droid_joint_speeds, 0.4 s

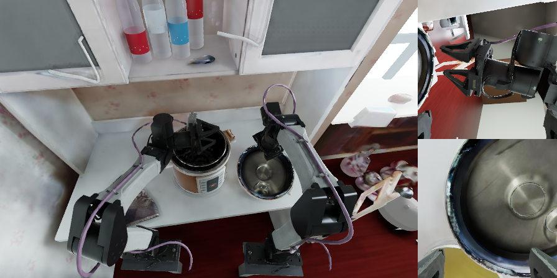R joints 7 90 87 -69 7 71, 344 -207 216, 32 -8 -94, -86 -43 -26, 61. L joints -13 77 54 15 61 -74, 319 3 325, 26 -96 -7, -11 -10 99, 81. Camera -103 9 823, 63 2 -78, 3 -100 0

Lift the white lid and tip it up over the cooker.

[0.00, 0.00, 0.00, 0.00, 0.00, 0.00, 0.31, 0.00, 0.01, -0.01, 0.04, 0.00, -0.02, 0.09]
